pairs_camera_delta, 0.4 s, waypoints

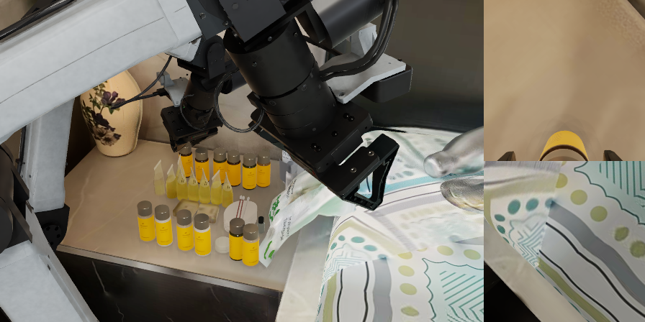R 94 10 550, 44 58 68, 52 46 -72, 98. L -113 -36 1076, -29 52 80, 83 -28 48, 38. Camera 615, 0 -85 -53

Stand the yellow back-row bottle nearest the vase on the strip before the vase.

R: position x=+0 y=+0 z=+0 | L: position x=+1 y=+0 z=-1 rotation rx=-0.2 ry=+0.4 rz=-0.3 grip=-24
